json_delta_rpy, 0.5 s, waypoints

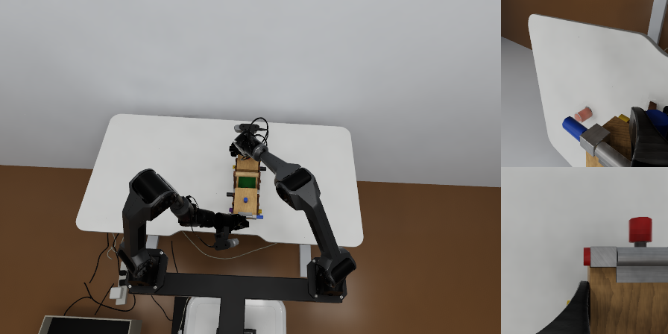R 460 -15 174, 39 0 -92, -1 -100 0, 84. L 163 -14 153, 14 -70 -70, 1 70 -71, 17. Camera -146 -27 1200, 47 0 -89, 5 -100 2

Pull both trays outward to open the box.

{"right": {"position": {"x": 29.9, "y": 0.6, "z": -8.3}, "rotation": {"roll": 0.1, "pitch": 0.5, "yaw": 0.1}, "grip": 0.43}, "left": {"position": {"x": -34.2, "y": 0.8, "z": -7.7}, "rotation": {"roll": 0.2, "pitch": 0.4, "yaw": -0.2}, "grip": 0.00}}
